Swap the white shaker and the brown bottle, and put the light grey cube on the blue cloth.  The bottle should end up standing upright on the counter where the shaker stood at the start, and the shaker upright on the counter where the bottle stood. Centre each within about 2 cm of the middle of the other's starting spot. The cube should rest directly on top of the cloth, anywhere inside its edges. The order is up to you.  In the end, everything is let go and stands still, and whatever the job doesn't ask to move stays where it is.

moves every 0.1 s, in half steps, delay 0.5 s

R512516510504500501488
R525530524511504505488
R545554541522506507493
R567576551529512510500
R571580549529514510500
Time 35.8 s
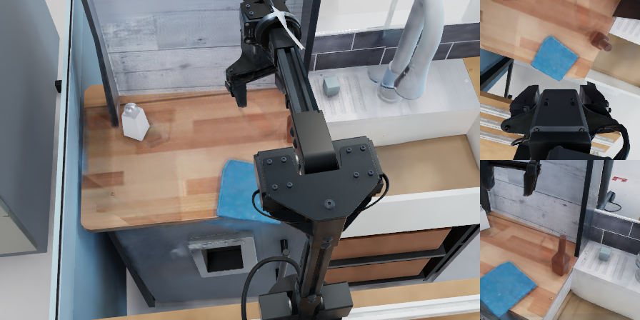C559 R508660370501599489410496457056

R567578544527514510500
R550560533517510507500
R539544521508508503500
R520520513506504502500
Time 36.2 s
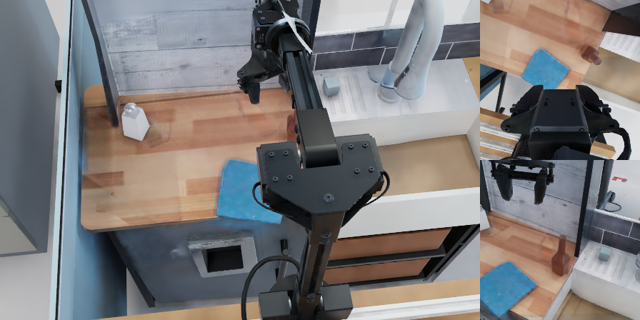C559 R514670378497600504410499456045

R511506505
R506498502
R505498503
R505498503
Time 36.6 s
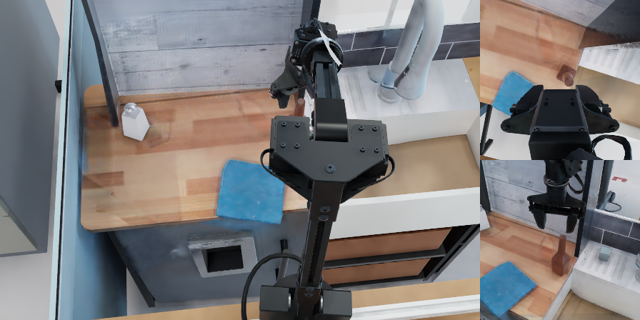C559 R523682385493598517409500459044

R505498503
hold
hold
hold
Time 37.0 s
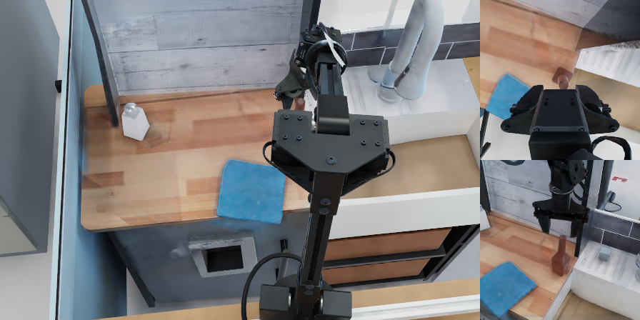C559 R524683385492598517408500460044

hold
R497518501500504500500
R494540501500508500500
R493554500497506501500
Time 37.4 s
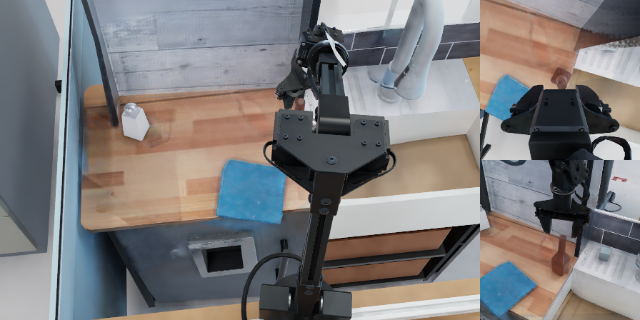C559 R524683386492598518408500461044

R491556499
R493542500497502501493
R493530500497500501493
R493514500499500502465
R491506499499500502468
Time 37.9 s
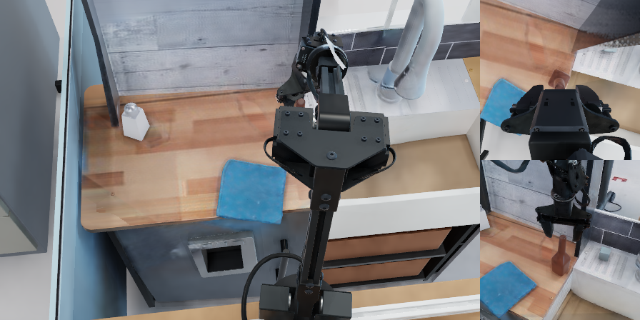C559 R525689386493598520407501464044

R493502500500498500482
R493502500498498499491
R497478501498500499491
R501458503500498500491
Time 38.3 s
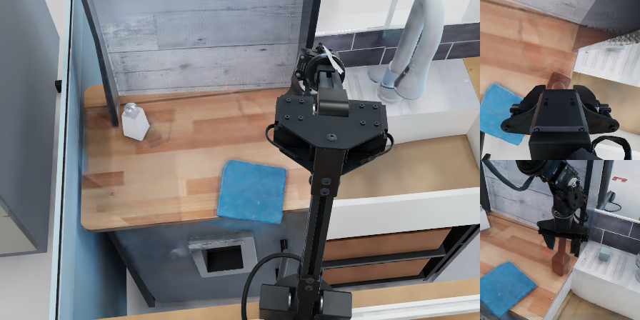C559 R525694387493598520406500466025

R499448502
R502442504
R501458506
R501478506
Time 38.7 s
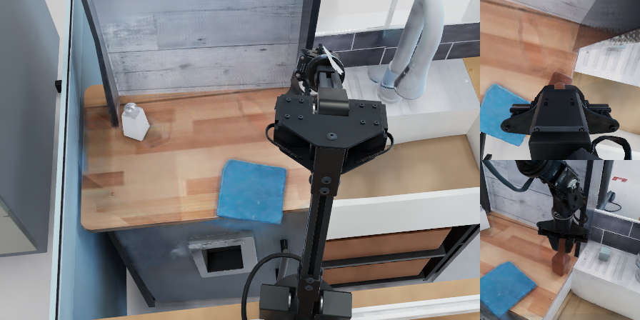C559 R525694386493598519406500466016

R498490503
R499492502
R501492503
R501492503
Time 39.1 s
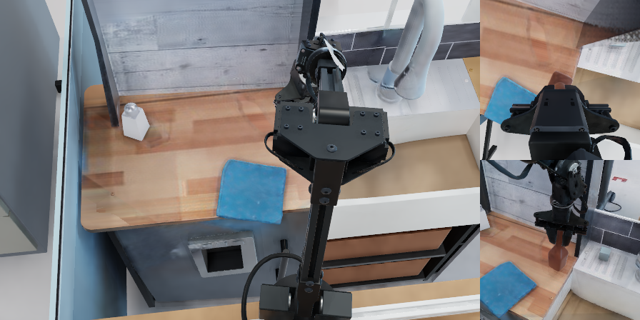C559 R524687385491598517407498464016

R501492503
R501496503
hold
hold
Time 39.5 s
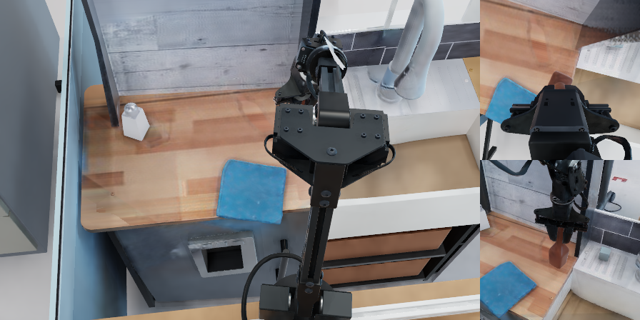C559 R524687385492598517406498465016

hold
R474502495
R448506488
R405508488
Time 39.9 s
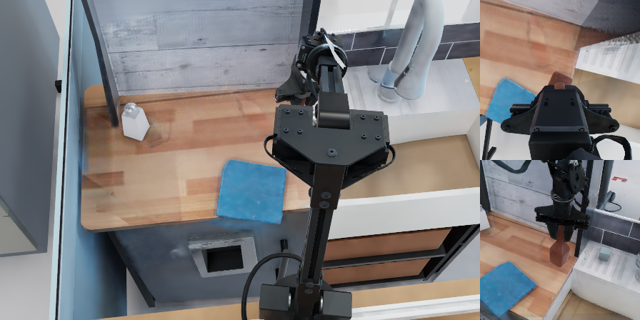C559 R524686386492598518406499465016

R375512490
R374518513497492501490
R387526534497492501490
R428536541
R460546529497494498490
R483540515
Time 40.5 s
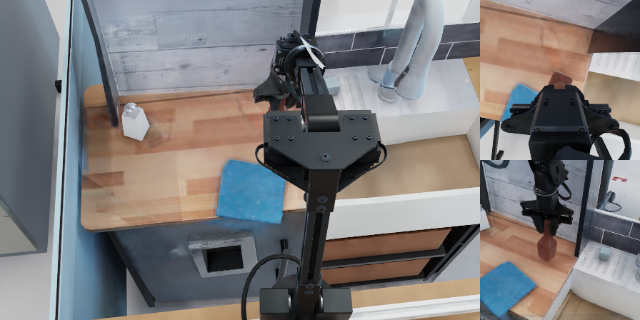C559 R510687385493598518405499469016

R493530507
R494518501
R496512499
R498508499500500500529
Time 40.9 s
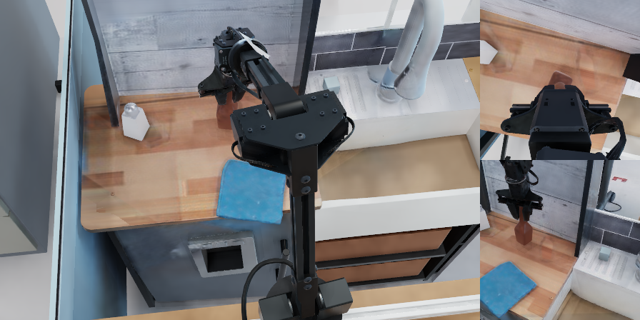C559 R495691391492598518406499466016

R498508499500500500529
R498506499500500500520
R497506498
R497508498
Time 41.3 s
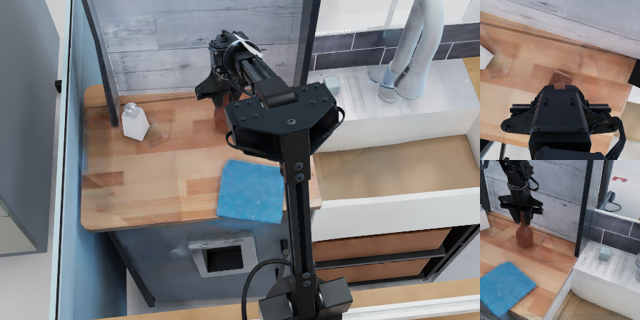C559 R494693392493598518406499466016

R498506499
hold
hold
hold
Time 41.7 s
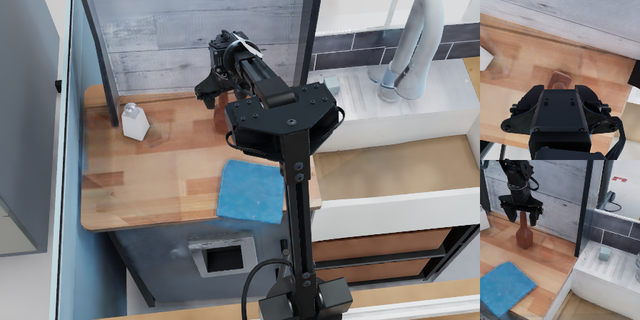C559 R494693392493598518406499466043

R502474497500500500513
R503446495500500500513
R527432489498502499507
R548420489500504500500
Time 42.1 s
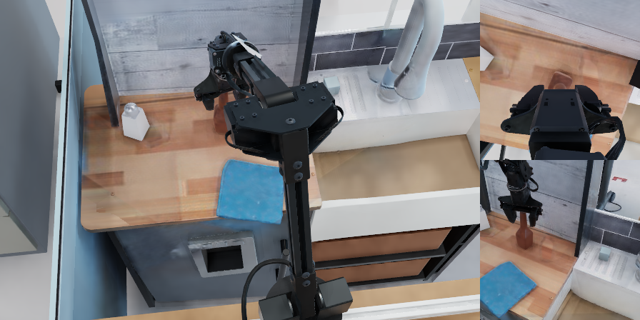C559 R494694392493598518406499466043

R587456481498508499500
R624494476497512498500
R637532470489518498500
R633548472488520497500
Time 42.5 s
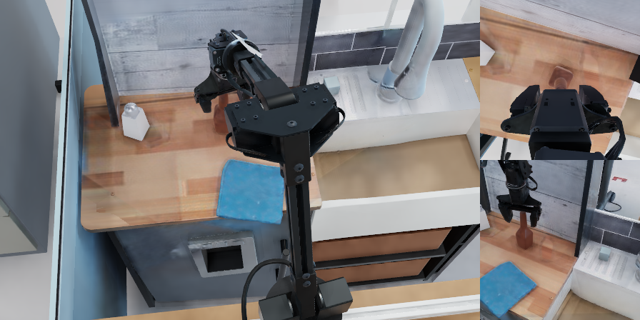C559 R494691390493599515406499466055

R627558481487518498500
R625568484487518498500
R615572496487518498500
R608568511488516500500
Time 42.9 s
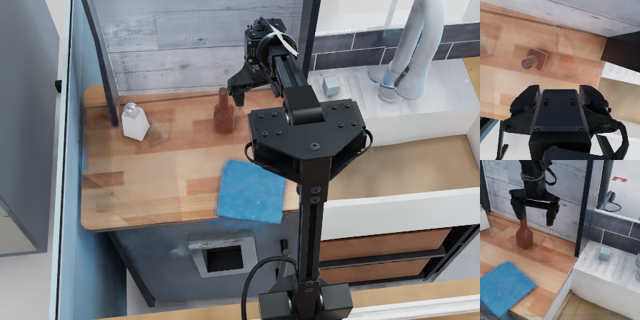C559 R511685387496599512405500469055

R566544548491512499500
R533520574493510500500
R503502598494504501500
R484494612
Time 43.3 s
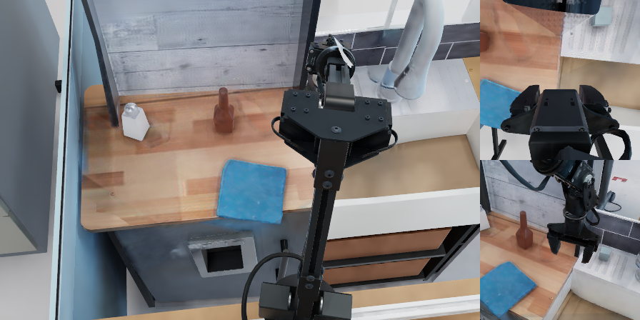C559 R534696384498600505402499480055

R481496591
R485498562
R494502527
R500500507
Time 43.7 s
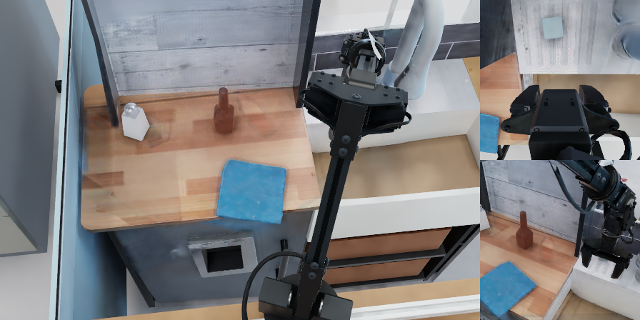C559 R547703397498600500401498490055

hold
hold
hold
R497516498
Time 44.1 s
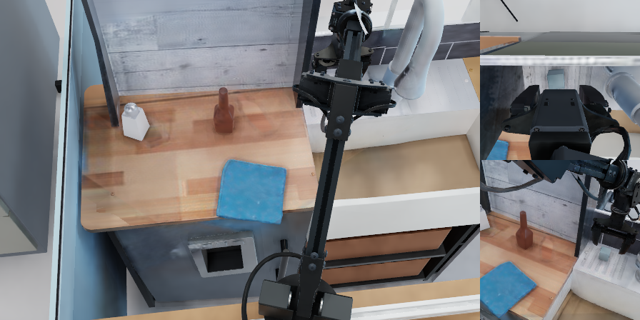C559 R544702412498600500401498488055

R497534498
R495546497
R493546496
R496538495498500499492
R498526496498500499492
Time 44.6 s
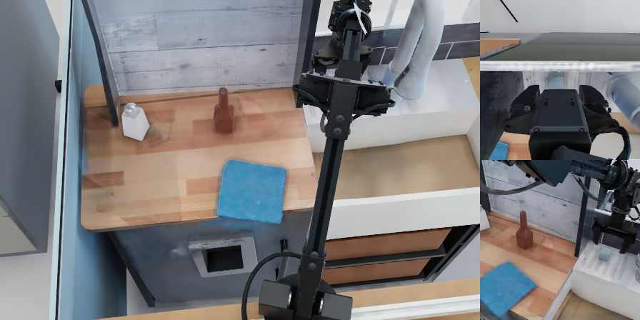C559 R544702411498600499401498488055

R498514496498500499460
R498506496500500500464
R498502499500500500477
R498502499499500502488
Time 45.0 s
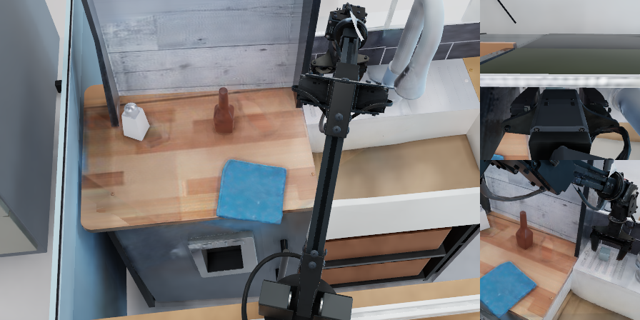C559 R543710412499600500401499488052

R501480498499500502489
R503458502500500500489
R503448502
R504444505
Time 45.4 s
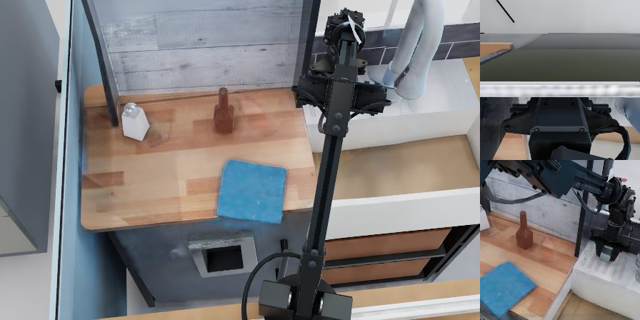C559 R543711412499600500401499488024

R506456506
R502478504
R502490501
R503492499
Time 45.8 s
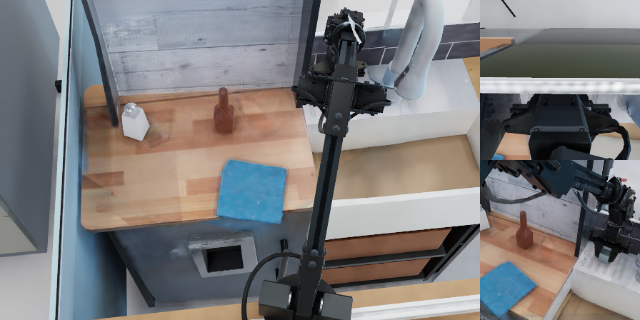C559 R543709410498600496401498488024

R504492501
R504492501
R502494501
R502494501
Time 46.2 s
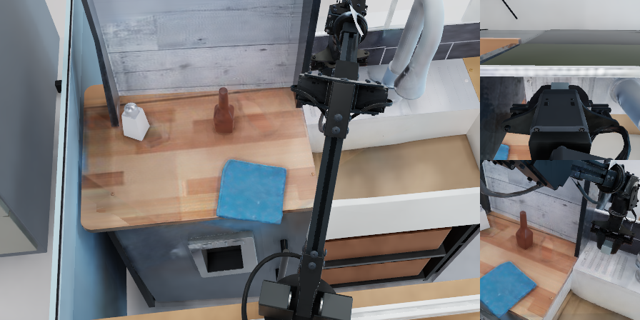C559 R543704411499600497401498488024

hold
hold
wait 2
R505502474
R509506446
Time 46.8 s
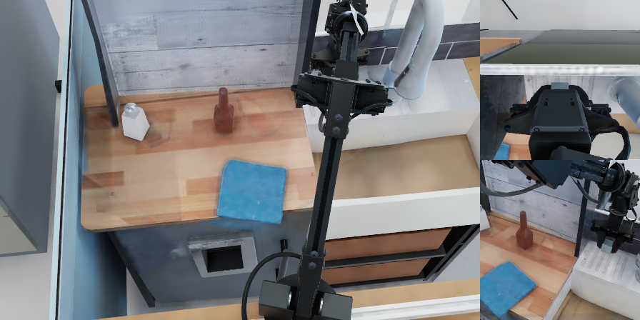C559 R543704411499600498401498488024

R514508406
R524510379
R507506376
R486502386
R441498401500498500490
R407496412
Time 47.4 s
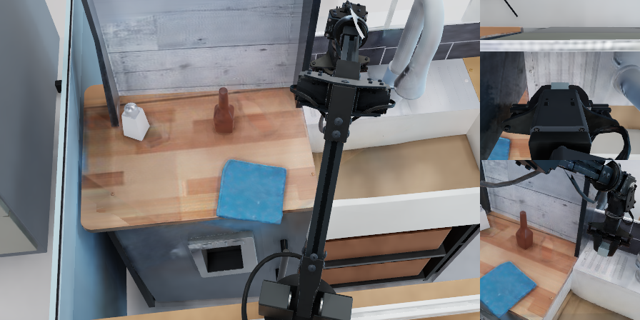C559 R543704402499600498401499488024

R383496430
R370496439502494501490
R376504448502492501490
R382512451500492500490
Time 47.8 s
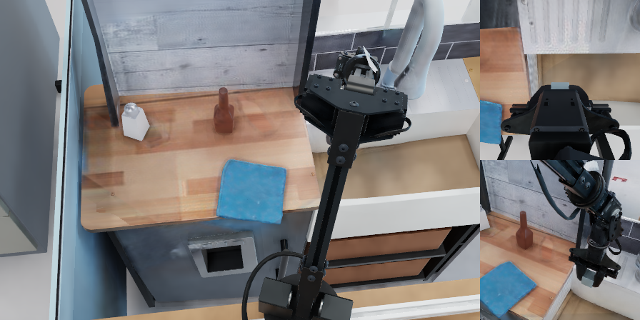C559 R542705378499600497401499490024

R413524465
R441530473499494502490
R470530483
R489528488
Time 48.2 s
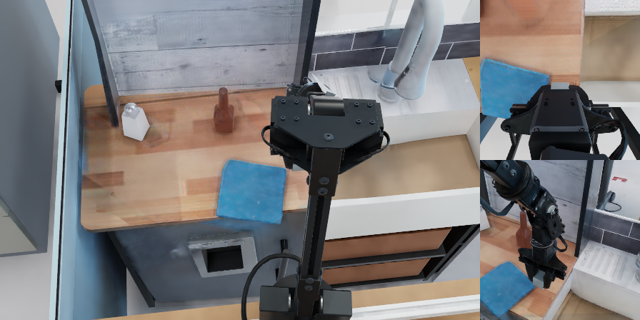C559 R522704367500600498401500490024

R497522491
R498514492
R497508493497502501533
R497508493498502499533
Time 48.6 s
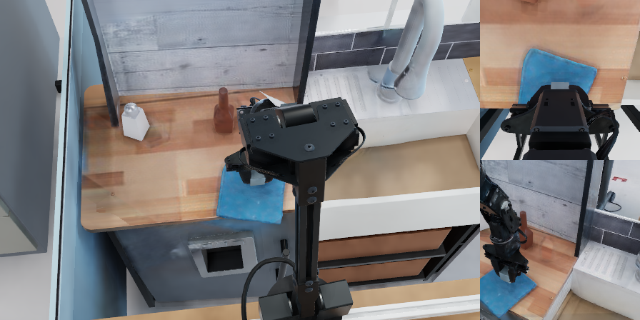C559 R507706362500600500401500486024

R498508492498500499523
R498508492497500501505
R499506494
hold
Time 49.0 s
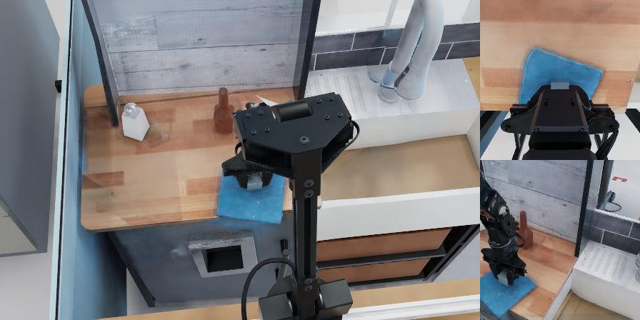C559 R506709362500600500401500486028

hold
hold
hold
hold
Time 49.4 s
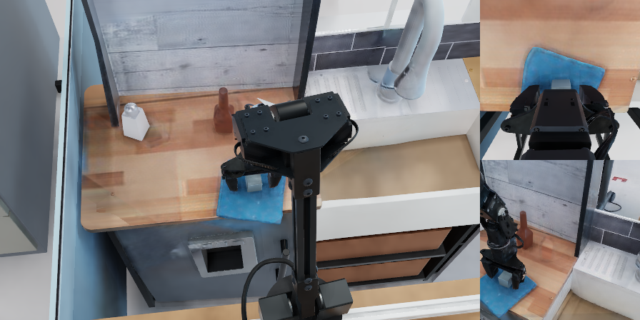C559 R506709361500600499401500487055

hold
R500476500
R500452500
R480432513506488502500
R458420532515478503500
R427434550521458504500
R403448563526444508500
R398464560524438511500
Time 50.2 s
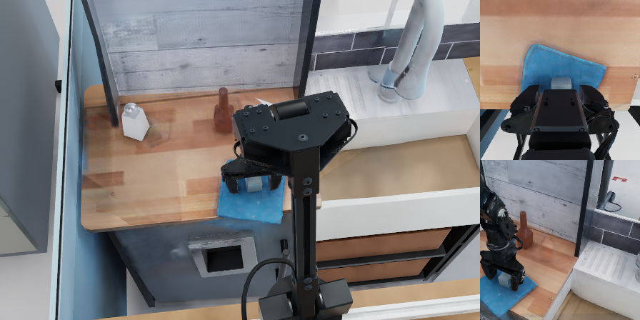C559 R506708360501600496401500487055

R402476555523440513500
R402488555520442513500
R397490559521440516500
R401492557516448515500
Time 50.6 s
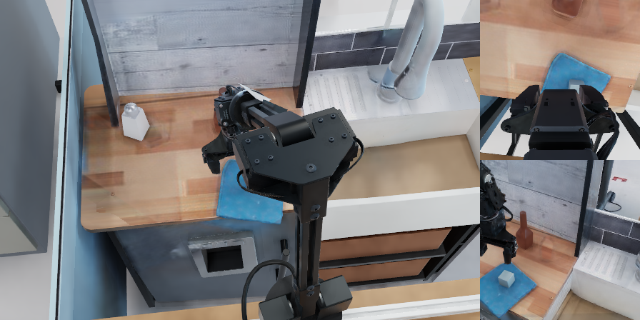C559 R494695368496600508407499463055

R407492554512456515500
R429492542508470510500
R451496528504482505500
R474496514501490503500
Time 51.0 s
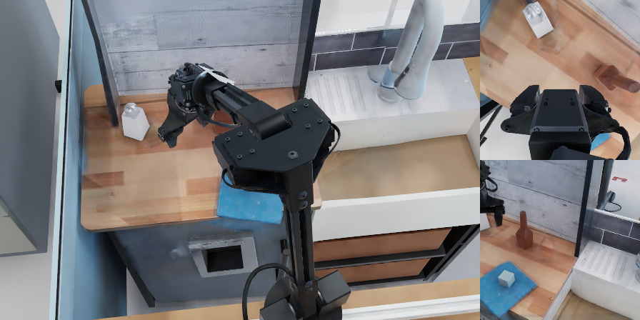C559 R474692379480596517432499426055

R489496505
R497496501
R498494503
R498494503
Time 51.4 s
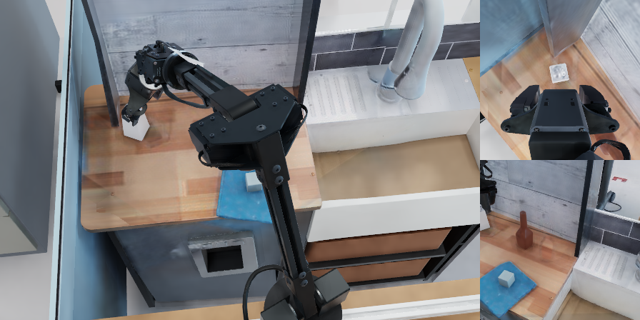C559 R459691387468593518450500413055

R499496502
hold
hold
R493518503
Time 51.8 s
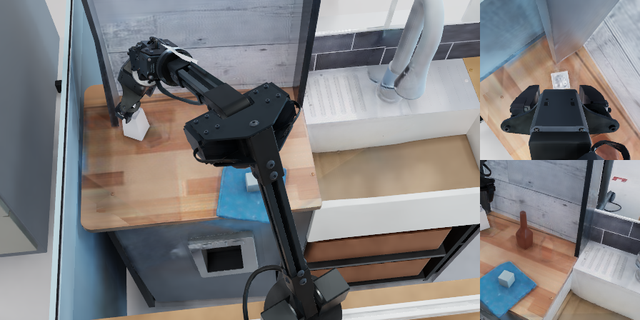C559 R458691388468593517451499413055

R488538507
R486552507
R485556509
R489540505501500498495
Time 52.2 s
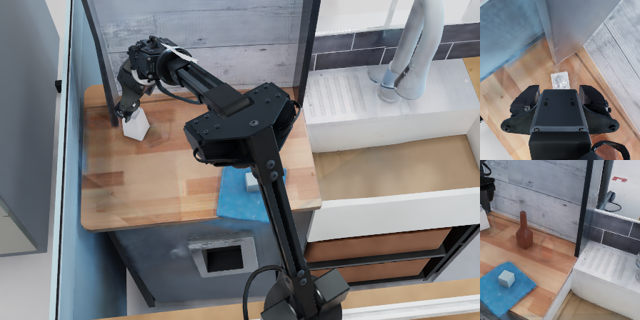C559 R458690388468593517452499412055

R493526503503500499495
R496510502503500499461
R499502502502500501464
R499500502502502501478
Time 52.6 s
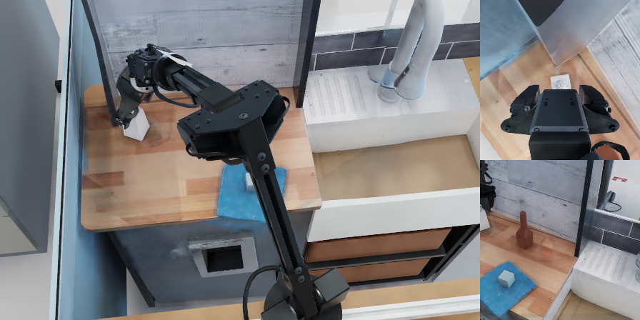C559 R456697389468593516452498412055

R499500502502502501488
R504480501503500499488
R510462499501500498488
R508450498
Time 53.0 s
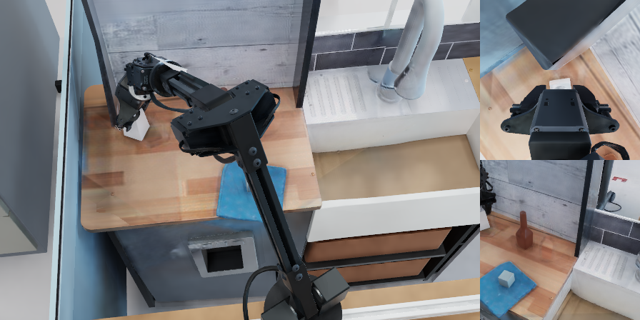C559 R455702389468593516452499412027

R510444499
R506460502
R503480502
R503492502
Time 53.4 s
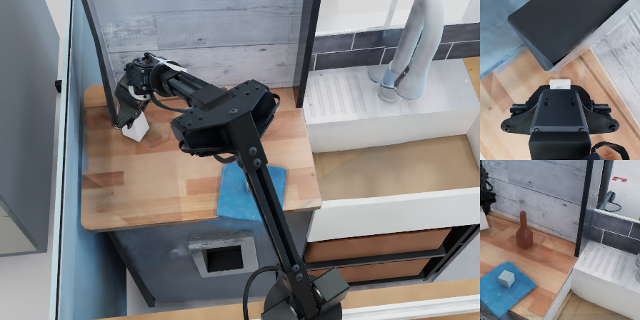C559 R455701389468594515453498412027

R503494502
R503492502
R503494502
R502494501
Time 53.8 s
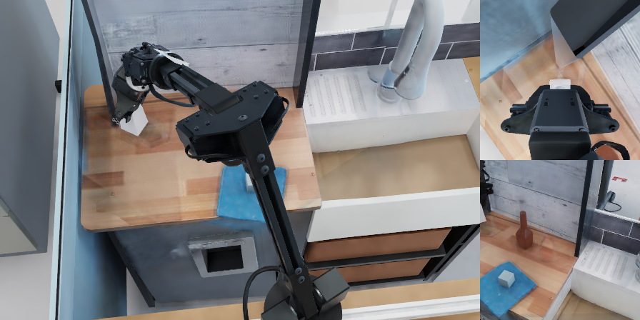C559 R455695388468594515454499411027

R502496501
hold
hold
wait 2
R525496490500504500490
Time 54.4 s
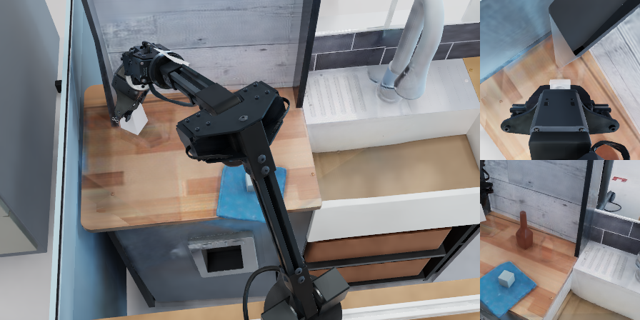C559 R455694388468593516453499411027

R548492481499506502490
R584488467501512503490
R611492458502518501490
R627494456503522499490
R630496463503526499490
R634502475502528501490
R635506488502528501490
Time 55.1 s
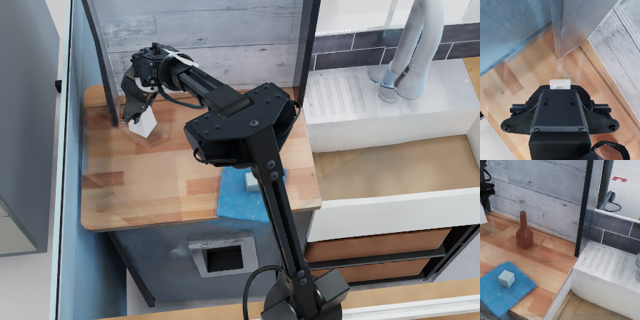C559 R463693384469594516450498413027

R640514506502530501490
R637518518502528501490
R626526535500524500490
R611530546500520500490
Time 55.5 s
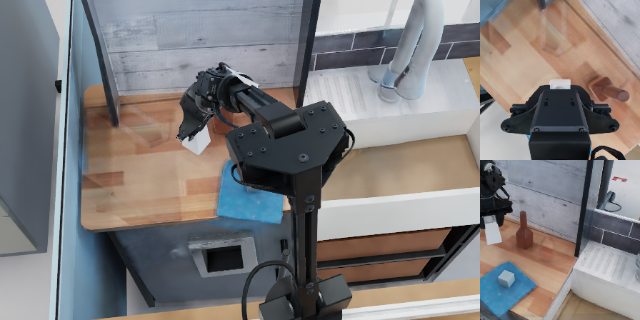C559 R488692376471594520438498422027

R573536546497512501490
R547536538497506501490
R519532522
R506528509
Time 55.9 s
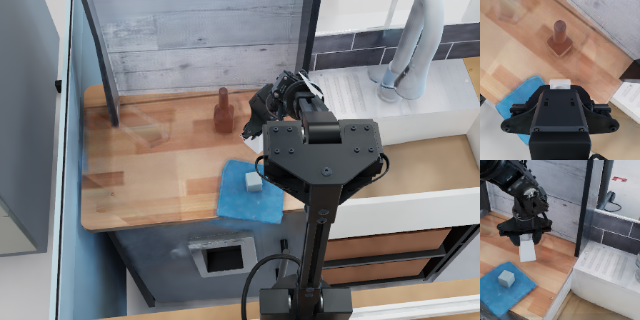C559 R514694379475593528426500433027

R501518503
R502512504
R502506504503500499527
R502506504503500499527
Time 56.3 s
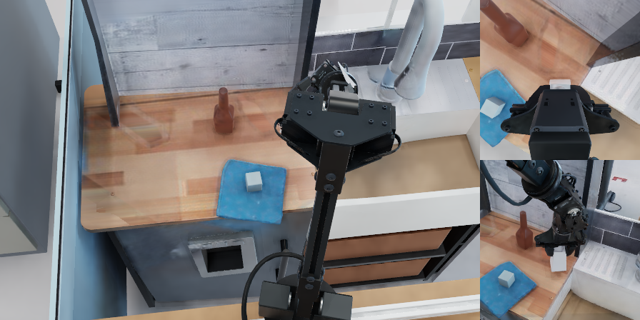C559 R524699387476593528422499437027

R503504502501500498519
R503504499
R502504501
R500504500
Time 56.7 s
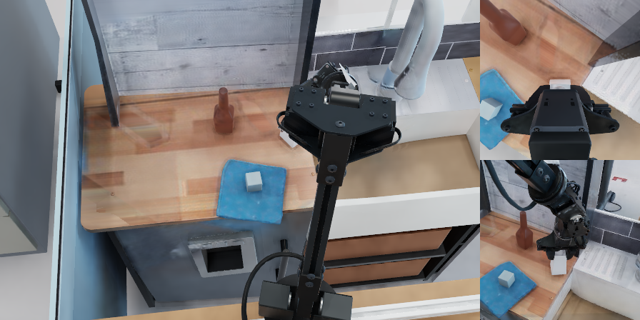C559 R523701387475593527423498436035

hold
hold
hold
R503478495
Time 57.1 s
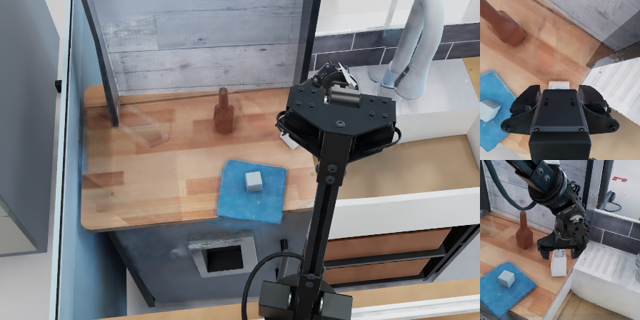C559 R524701387476593528423499437053

R507454490
R489434476501490503500
R468414469507482504500
R427426483510466507500
R396450494509454508500
R384472520508452510490
